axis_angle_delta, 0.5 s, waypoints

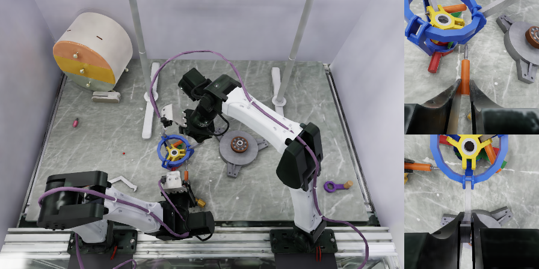R 282 23 157, -4 38 -92, 99 11 0, 9. L 167 60 74, 97 -6 -24, 2 -96 29, 11. Camera -175 42 954, 51 -4 -86, -1 -100 4

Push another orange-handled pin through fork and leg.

right position: 0.0 0.7 -1.2; rotation: -0.79 0.34 0.51 0.6; gripper: 0.0
left position: 0.0 0.0 0.0; gripper: 0.0
